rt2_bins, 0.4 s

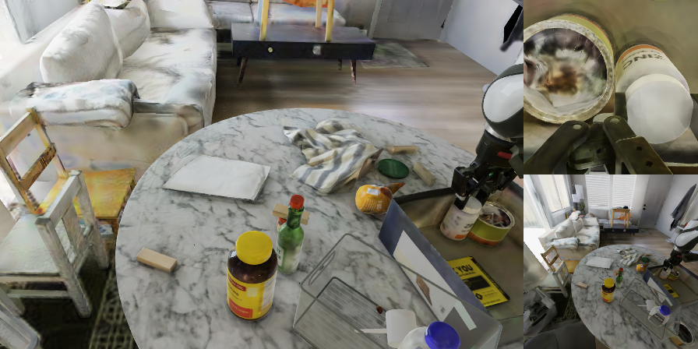R 509 -250 100, -1 0 -100, 41 91 0, 46. Camera 381 445 569, 59 -51 -62, -62 -79 6

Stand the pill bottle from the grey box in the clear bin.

0 126 142 195 128 128 126 240
